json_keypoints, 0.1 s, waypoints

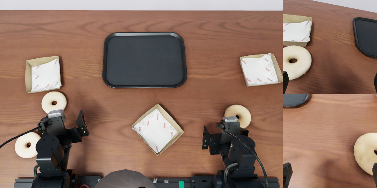R 189 -249 90, 81 0 -58, 5 -100 7, 95. L 220 261 129, 93 4 -37, 10 -98 14, 94. Camera 2 21 890, 36 -1 -93, 0 -100 1
{"right": {"points": [91.9, -249.4, 160.3, 186.3, -192.1, 86.1, 192.4, -306.6, 94.4]}, "left": {"points": [109.0, 255.5, 173.9, 226.1, 204.1, 137.4, 214.5, 316.9, 121.1]}}

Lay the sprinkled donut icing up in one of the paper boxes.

{"right": {"points": [92.8, -250.1, 165.0, 187.3, -195.3, 91.0, 193.1, -304.8, 99.0]}}
